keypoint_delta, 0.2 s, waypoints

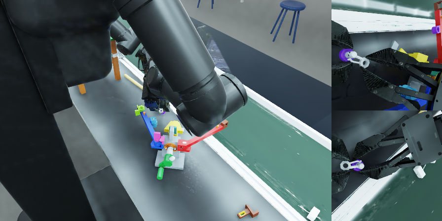R -20 674 770, 11 84 53, 99 -5 -12, 19. L -16 700 805, 28 69 -67, -92 -1 -39, 25. Camera 717, 0 66 75, 100 0 0

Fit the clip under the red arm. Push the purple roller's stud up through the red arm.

R500501492519499497481501502 L500500501523501511477500491
